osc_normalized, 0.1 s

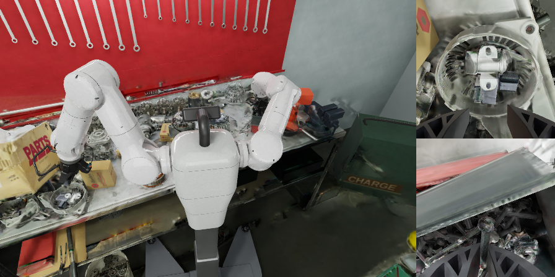R 577 -421 137, 20 -20 -96, 72 70 1, 4. L 146 559 171, 9 36 -93, -99 17 -3, 39. Camera -577 62 958, 76 -10 -65, -13 -99 0

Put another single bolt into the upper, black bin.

[0.001, -0.007, -0.014, 0.000, 0.000, 0.000, 1.00, 0.000, 0.000, 0.000, 0.000, 0.000, 0.000, -0.01]
